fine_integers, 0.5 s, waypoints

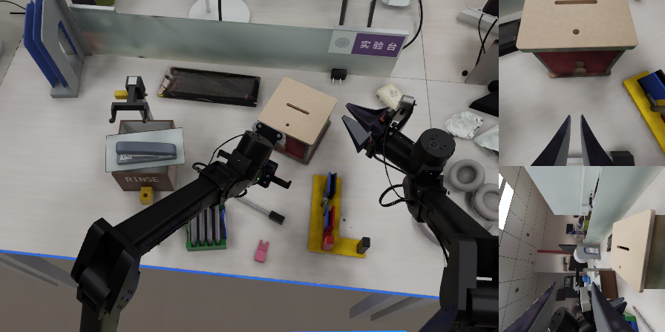R 480 -208 223, 71 71 -1, -1 0 -100, 43. L 434 -32 89, 55 -33 -77, -51 -86 0, 14. Camera 1 0 953, 44 0 -90, -1 -100 -1
48041,-20769,22348,-14880,6241,-6094,4309,43378,-3186,8909,26943,-7387,9810,1350

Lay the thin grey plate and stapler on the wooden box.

47290,-15870,21737,-15115,5468,-5239,4392,39409,790,11427,26915,-7033,10192,2848
